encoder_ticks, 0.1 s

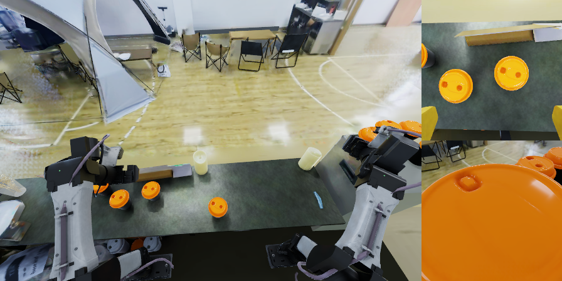R joints -44 65 76 -32 -4 -2, 270 -554 375, 72 -59 -35, -64 -77 0, 73. L joints 14 76 96 -84 6 12, 268 358 296, 45 0 -89, 1 -100 0, 94. Camera -61 28 850, 65 -3 -76, -7 -100 -2
1548,2790,2915,1688,2006,2030,73,2205,2917,3144,1092,2121,2186,94

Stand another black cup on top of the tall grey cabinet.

1497,2848,2944,1708,1994,2026,71,2205,2917,3144,1092,2121,2186,94
